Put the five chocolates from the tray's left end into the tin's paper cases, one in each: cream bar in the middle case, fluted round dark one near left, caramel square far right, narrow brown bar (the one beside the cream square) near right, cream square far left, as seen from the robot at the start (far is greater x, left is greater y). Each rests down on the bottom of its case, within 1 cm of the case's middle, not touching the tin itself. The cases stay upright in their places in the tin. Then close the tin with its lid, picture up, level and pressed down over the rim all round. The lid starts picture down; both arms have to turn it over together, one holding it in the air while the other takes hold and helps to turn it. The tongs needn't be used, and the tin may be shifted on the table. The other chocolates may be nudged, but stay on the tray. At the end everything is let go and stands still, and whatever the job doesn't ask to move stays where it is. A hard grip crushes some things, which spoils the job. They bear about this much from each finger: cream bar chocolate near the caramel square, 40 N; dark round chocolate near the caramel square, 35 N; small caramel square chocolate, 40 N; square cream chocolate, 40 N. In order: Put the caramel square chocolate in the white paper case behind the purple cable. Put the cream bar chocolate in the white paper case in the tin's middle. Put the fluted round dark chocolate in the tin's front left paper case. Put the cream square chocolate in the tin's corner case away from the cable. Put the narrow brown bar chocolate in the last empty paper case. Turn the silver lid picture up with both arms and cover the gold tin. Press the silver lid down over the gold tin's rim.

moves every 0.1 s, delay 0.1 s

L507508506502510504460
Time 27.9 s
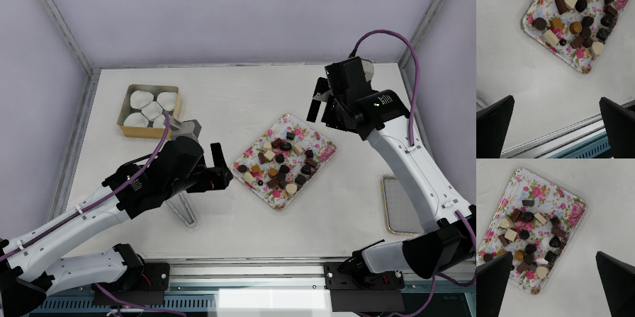C561 R556676377509572568597511476088 L483688344541565564590458486088

L514516513504520509460
L521523519506530512460
L526525522508536513485
L528522521510540512490
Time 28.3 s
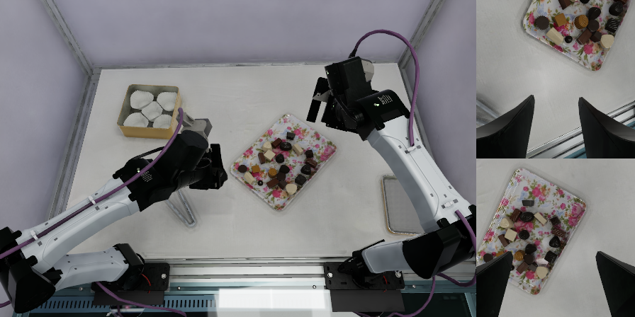C561 R556676377509572568597511476088 L487697349544571554589470466036

L530518521511542511500
L532514522512542510500
L533510525513542509500
L535504527514543507500
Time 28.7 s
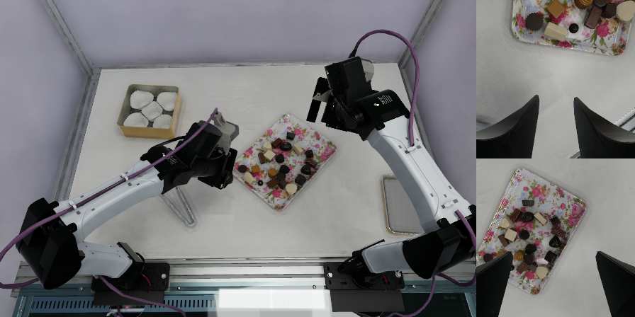C561 R556676377509572568597511476088 L491708353549578540577483439036

L534504528514543507500
L533506527514542507500
L531509526513542508500
L530515525510539509500
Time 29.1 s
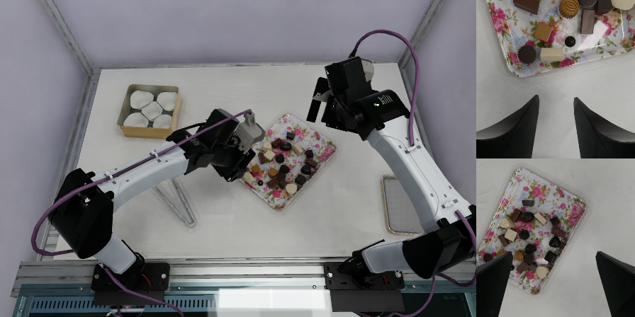C561 R556676377509572568597511476088 L501714362553581525547497412036

L530520526508536511500
L529525526505525510500
L528527524502515509500
L519517514501508505500
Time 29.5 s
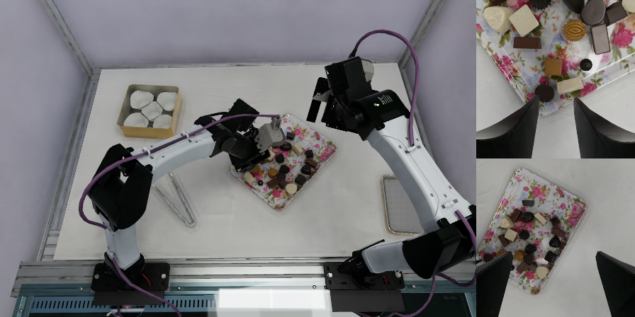C561 R556676377509572568597511476088 L508723371549585518528504404036

L512504506501505502500
L506494501502504500500
L505490502503503499500
L505490502503502499500
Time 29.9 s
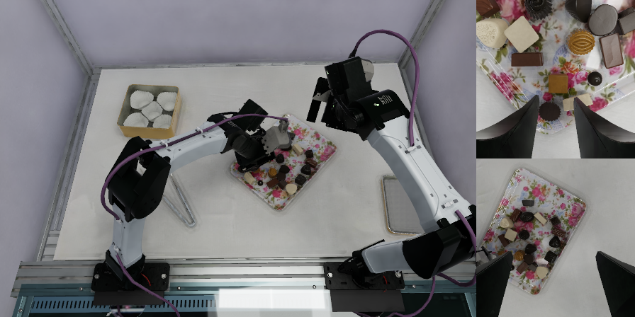C561 R556676377509572568597511476088 L509726372547587515525504403036

L505490502502502499500
L505490502502502499500
L505490502502502499500
L506490502502502499500
L506490502502502499500
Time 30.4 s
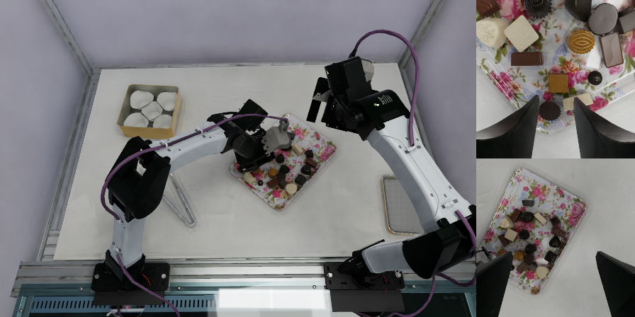C561 R556676377509572568597511476088 L509726372547587515525504403036

L505491502502502499500
L503494501
L503495500
L503495501
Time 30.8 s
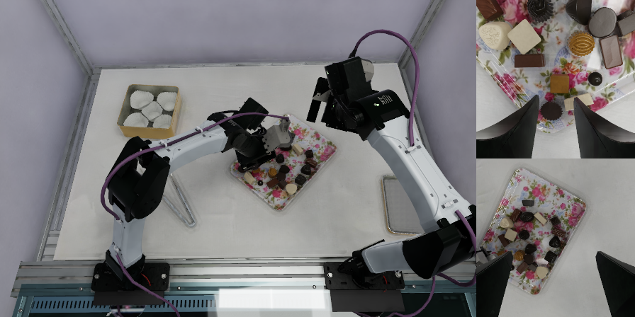C561 R556676377509572568597511476088 L510725372547587515524504403036

L503495501
L504495501
L504495501
L504495501
L504495501
L504495501
L503495501
L502497500
hold
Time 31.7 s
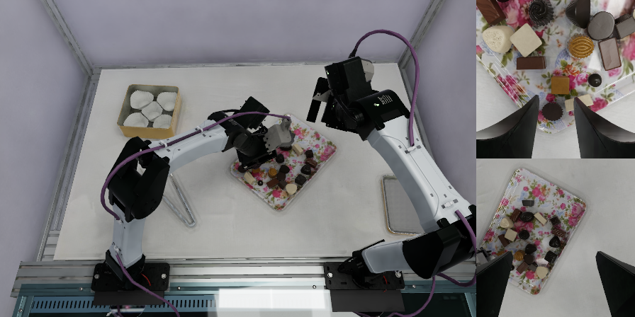C561 R556676377509572568597511476088 L511724372548586516523505403036

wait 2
L501507500498501502500
L503514499496501504500
L503515499496501504500
L500521497495501504500
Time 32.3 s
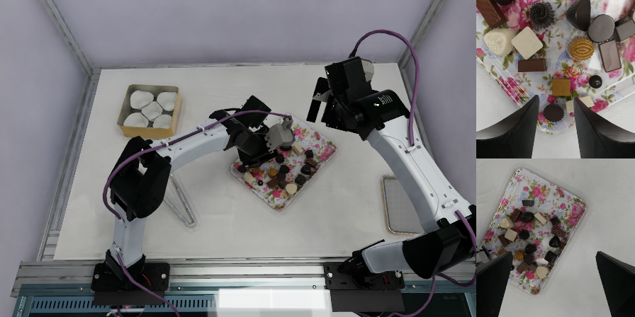C561 R556676377509572568597511476088 L512725373547587515522504403036

L496521495495501504500
L497518497496500503500
L498514498497500503500
L498513499497500502500
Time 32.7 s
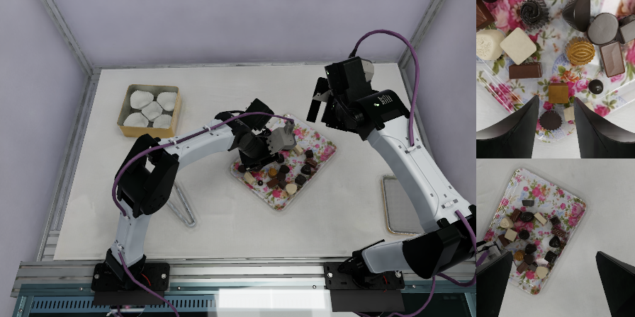C561 R556676377509572568597511476088 L512730372544589512522502402036

L499513499497500502500
L499513499497500502500
L499514499497500502500
L498513499497500502500
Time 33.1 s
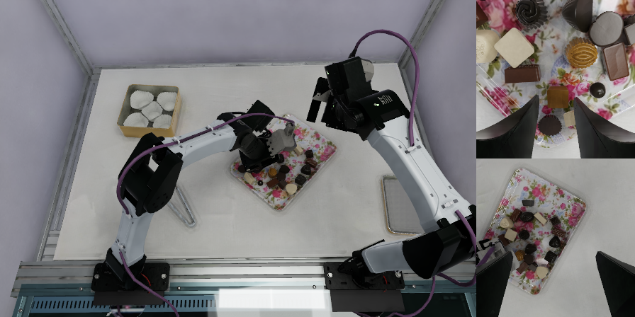C561 R556676377509572568597511476088 L512732372543590510522501402036

L498510498
L498507499
L499505499
L499504499
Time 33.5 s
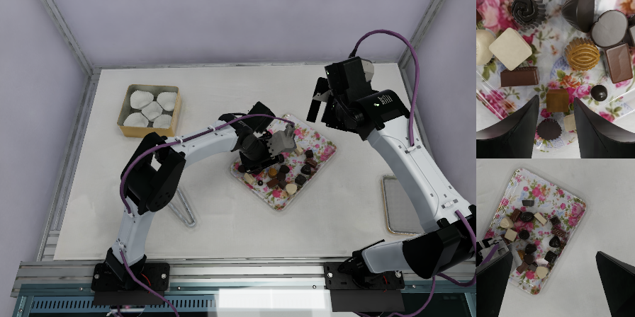C561 R556676377509572568597511476088 L512733372542590510522500402036

L499504499
L498505499
L498505498
L498505498
L498505498
L498506498
L498506498
L498505498
L498505498
L498505498
L498505498
L498505498
L498505498
L498504499
L499502499
hold
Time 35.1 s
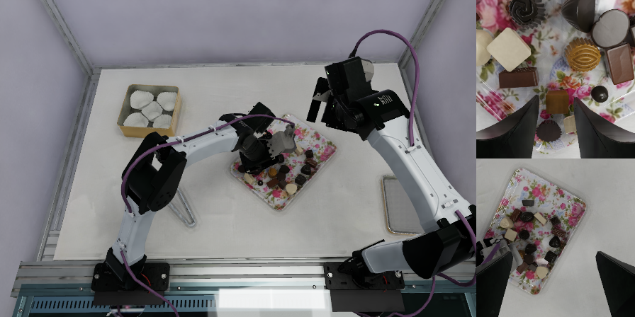C561 R556676377509572568597511476088 L511734372542591509522500402036

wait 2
L499501499500500500494
L500501500500500500494
L500501499500500500489
L499501500500500500489
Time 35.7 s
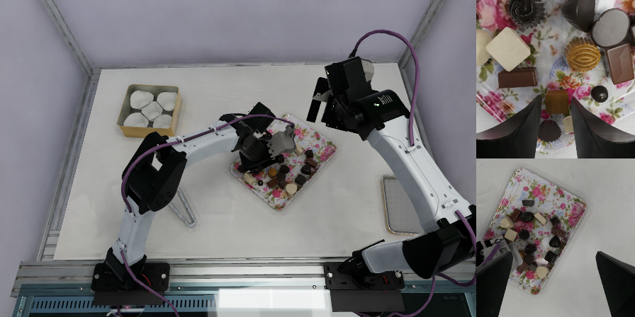C561 R556676377509572568597511476088 L511734372541591509522500402025

L499501500500500500489
L499501499500500500489
L500501500500500500494
L499501500500500500494
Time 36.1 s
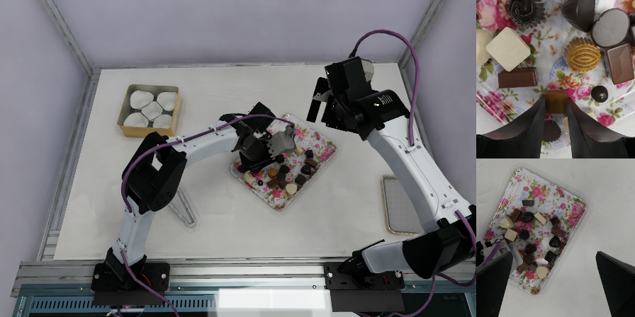C561 R556676377509572568597511476088 L511734372541591509522500402022

L500492500501500498494
L500483500503500497504
L495463504505497493500
L490444509507495490500
L473434524506487488500
L457431537504479486500
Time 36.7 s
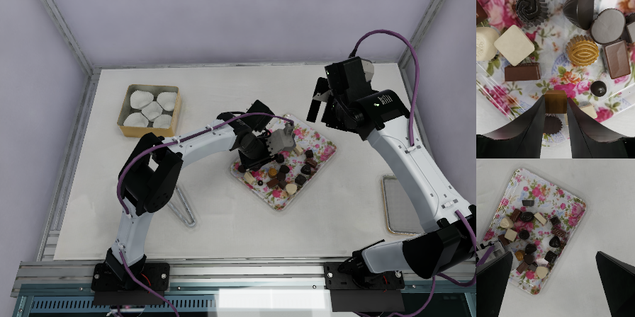C561 R556676377509572568597511476088 L510726374545588513524503403022

L442448548501472489500
L436465550498469493500
L438475549498468496500
L442477549500468498500
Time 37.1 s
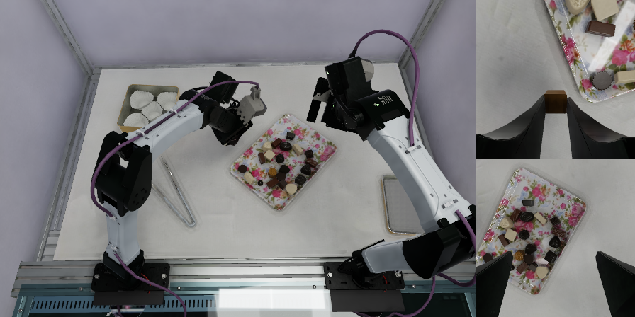C561 R556676377509572568597511476088 L489715391545585528551501414022

L441481552501467500500
L437488554500466502500
L433495555498465503500
L430498554498465503500
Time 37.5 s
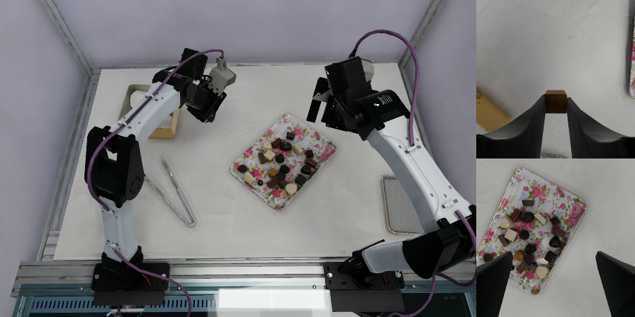C561 R556676377509572568597511476088 L471710408534584541575502434022

L430496553498464503500
L431494552499464503500
L437500547498469503500
L442509541497474502500
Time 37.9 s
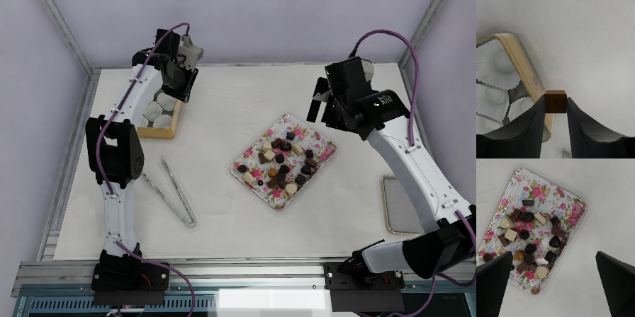C561 R556676377509572568597511476088 L449709429516585550593504463022

L452522529496482500500
L460530521495488499500
L474522510496493499500
L488508506499496499500
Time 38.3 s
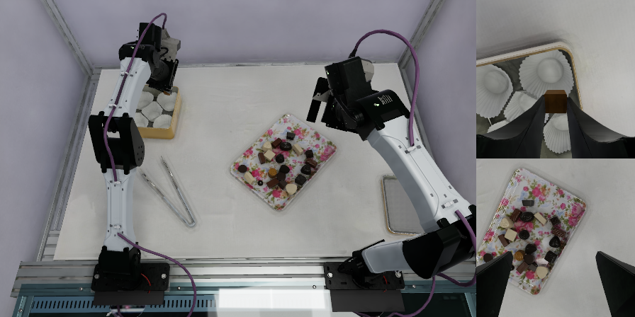C561 R556676377509572568597511476088 L437718435510588547597503474022

L498496503
L501489503503499499500
L501489503503499499500
L501489503503499499500
L501489503503499499500
L501488503503499499500
L501489504503499499500
L501489503503499499500
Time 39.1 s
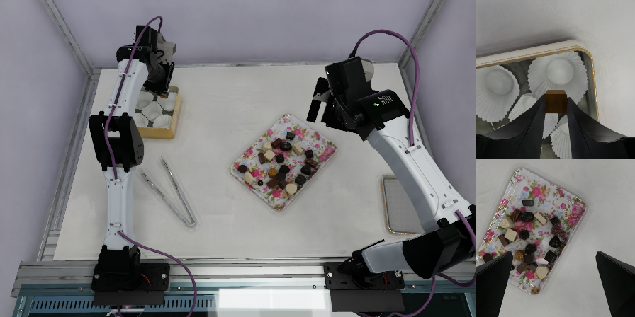C561 R556676377509572568597511476088 L435719435510588546597502475022

L501491503502499499500
L501493502
L501493502
L501496502
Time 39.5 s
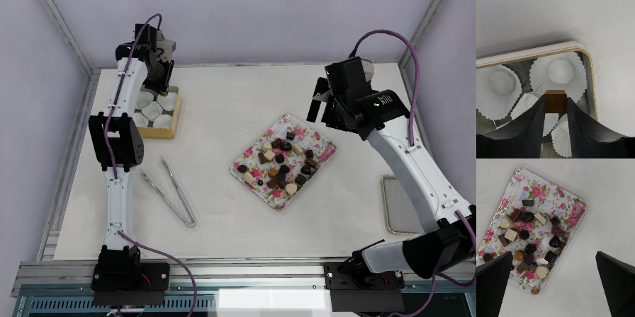C561 R556676377509572568597511476088 L435717436510587548597503475022

hold
hold
hold
hold
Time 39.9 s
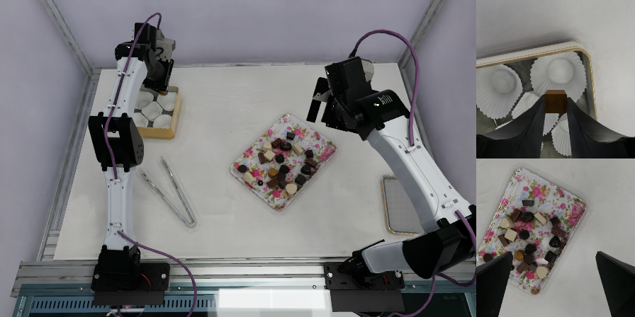C561 R556676377509572568597511476088 L435717435510587547597503475022

hold
hold
hold
hold
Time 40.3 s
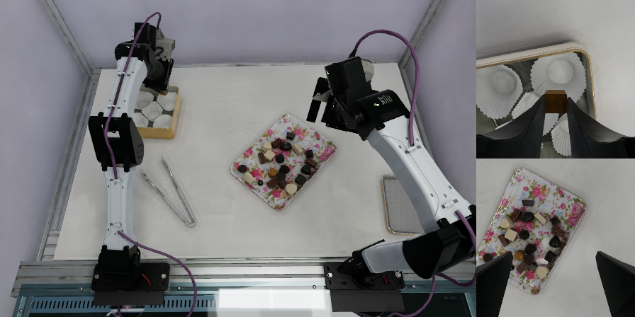C561 R556676377509572568597511476088 L436717436510587548597502476022

hold
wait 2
L501504503502500499500
L503509505
L503518505
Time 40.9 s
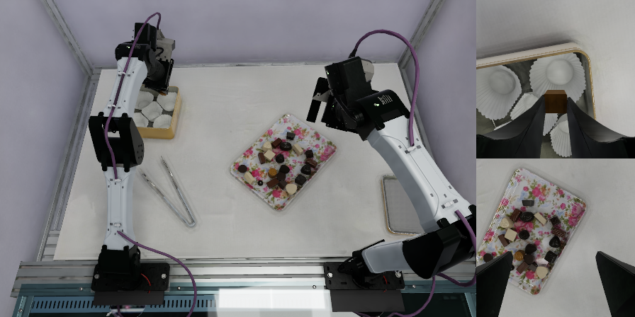C561 R556676377509572568597511476088 L436718436510587548597502476022

L502522503499500499500
L502524503498500500500
L502521503
L502520502498500500500
